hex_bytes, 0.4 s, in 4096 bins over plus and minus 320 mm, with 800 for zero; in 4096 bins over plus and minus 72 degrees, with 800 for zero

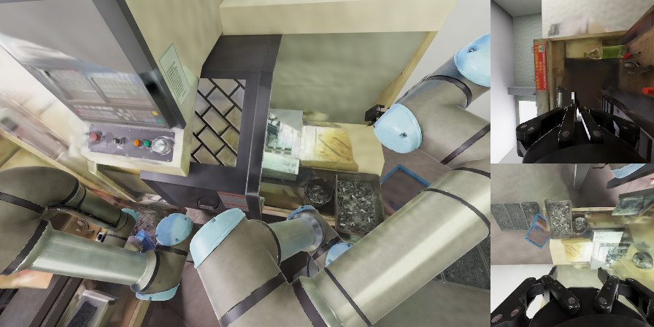R 371 459 420, 11 88 45, -97 0 25, 88. L -864 776 169, -96 -17 22, -16 99 3, 4. Camera 997, -9 82 56, 99 11 0

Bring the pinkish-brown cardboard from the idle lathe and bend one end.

800800800800800800000B493DC91DA00913724FFF
